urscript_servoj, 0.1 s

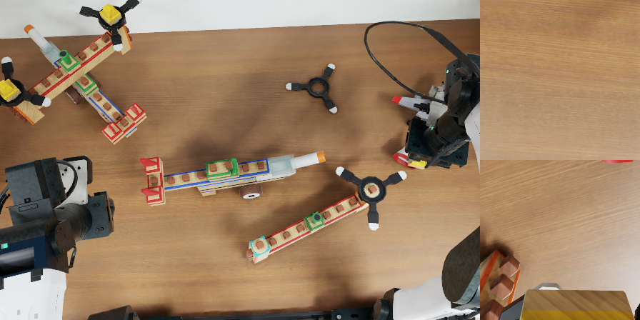R joints -16 97 82 -74 -1 4, 299 -331 166, 2 1 -100, -33 -94 -1, 31. L joints 11 55 55 -65 2 5, 216 282 208, 42 5 -91, 11 -99 0, 55. Camera 30 27 893, 36 -1 -93, -5 -100 -1
servoj([-0.2754, 1.6865, 1.4365, -1.2957, -0.0093, 0.0747]) # right
rq_move(173) # right
servoj([0.1879, 0.9646, 0.9603, -1.1267, 0.0271, 0.0902]) # left
rq_move(109) # left

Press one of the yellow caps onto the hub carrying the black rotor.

servoj([-0.1125, 1.5407, 1.3929, -1.3675, -0.0021, -0.1922]) # right
rq_move(255) # right
rq_move(107) # left
